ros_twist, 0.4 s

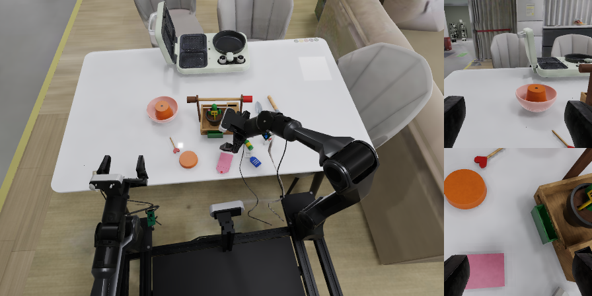R 294 -47 130, 33 52 -79, 92 -37 13, 83. L 184 283 198, 100 -4 0, -4 -100 -6, 83. Camera -188 3 885, 50 -3 -87, -7 -100 -1

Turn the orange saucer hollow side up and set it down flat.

right_twist: {linear: {x: 0.000, y: 0.118, z: -0.077}, angular: {x: -0.04, y: 0.12, z: 0.44}}
right_gripper: {position: 0.083}
left_twist: {linear: {x: 0.000, y: 0.000, z: 0.000}, angular: {x: 0.00, y: 0.00, z: 0.00}}
left_gripper: {position: 0.083}
